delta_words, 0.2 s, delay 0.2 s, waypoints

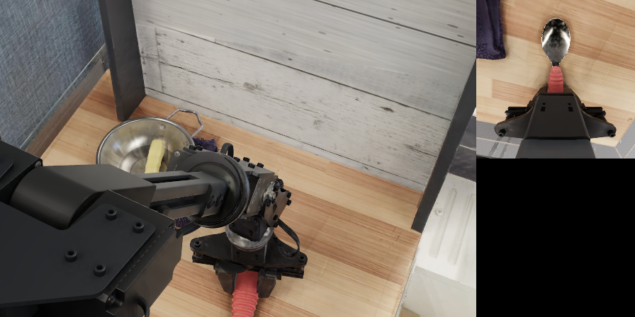R 9 588 291, 0 100 -1, 99 -1 -16, 23. Camera 600, 0 81 59, 100 0 0

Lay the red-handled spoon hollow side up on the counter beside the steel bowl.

R left 16 up 43 away 3 tipaway 0 close 23
